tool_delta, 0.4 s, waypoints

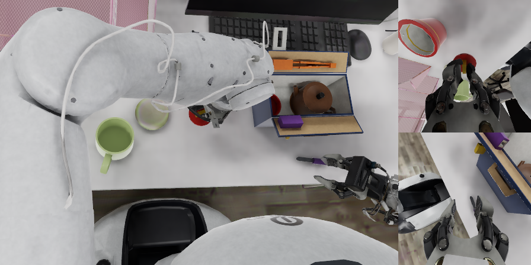R 490 766 100, -71 60 37, 41 -7 91, 44. L 196 763 223, -1 100 2, 41 2 -91, 9. Camera 851, 23 95 22, 97 -24 0

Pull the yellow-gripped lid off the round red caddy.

R462529477517488489499 L495511523497500516491
